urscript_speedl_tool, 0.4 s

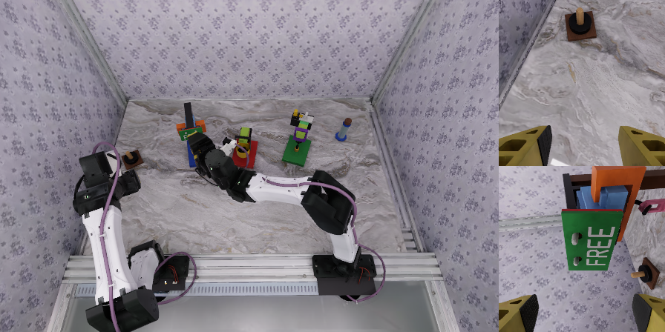R -184 725 503, -61 15 77, 5 99 -15, 66. L -391 747 381, -23 79 57, 93 0 37, 47. Camera 957, -1 86 50, 100 1 0

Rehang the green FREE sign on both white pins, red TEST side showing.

speedl(in_tool([0.000, -0.001, 0.000, 0.00, 0.00, 0.00]), a=5) # right
rq_move(77) # right
speedl(in_tool([0.000, 0.000, 0.000, 0.00, 0.00, 0.00]), a=5) # left
rq_move(126) # left
